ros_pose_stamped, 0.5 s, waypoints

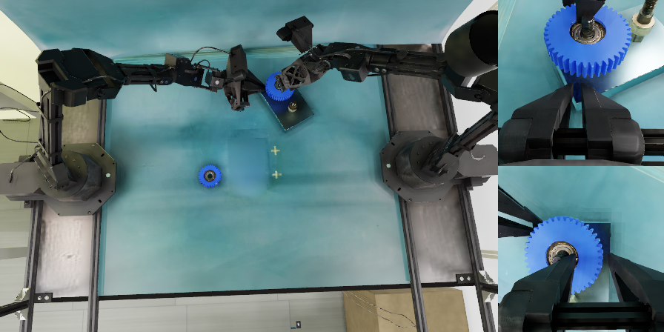R 259 -129 72, 23 30 -93, 48 -86 -16, 31. L 254 -46 38, 5 -86 -50, -100 -6 0, 6. Camera -158 9 884, 20 -1 -98, -4 -100 0
right_pose: {position: {x: 0.2586, y: -0.1290, z: 0.0721}, orientation: {x: -0.954, y: -0.231, z: -0.150, w: 0.119}}
right_gripper: {position: 0.0314}
left_pose: {position: {x: 0.2536, y: -0.0457, z: 0.0376}, orientation: {x: 0.631, y: -0.595, z: 0.364, w: 0.341}}
left_gripper: {position: 0.0058}

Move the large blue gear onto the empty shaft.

right_pose: {position: {x: 0.2583, y: -0.1271, z: 0.0748}, orientation: {x: -0.953, y: -0.233, z: -0.152, w: 0.119}}
right_gripper: {position: 0.0000}
left_pose: {position: {x: 0.2479, y: -0.0432, z: 0.0277}, orientation: {x: 0.637, y: -0.598, z: 0.351, w: 0.336}}
left_gripper: {position: 0.0045}
